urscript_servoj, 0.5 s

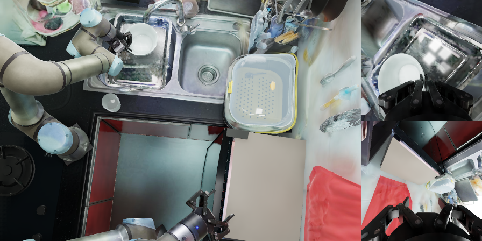R joints 64 -145 136 -136 -69 -15, 372 -233 597, 84 -1 -54, 0 100 -1, 87. L joints 110 -72 127 -157 -107 -69, 447 530 197, 26 -21 -94, -97 0 -26, 7. Camera 305 -102 1660, 10 15 -98, 82 -57 0
servoj([1.1117, -2.5242, 2.3683, -2.3796, -1.2041, -0.2596]) # right
rq_move(2) # right
servoj([1.9212, -1.2526, 2.2221, -2.7328, -1.8629, -1.2070]) # left
rq_move(234) # left

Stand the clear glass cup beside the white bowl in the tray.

rq_move(0) # right
servoj([1.9359, -1.3065, 2.2069, -2.6513, -1.8663, -1.1920]) # left
rq_move(151) # left
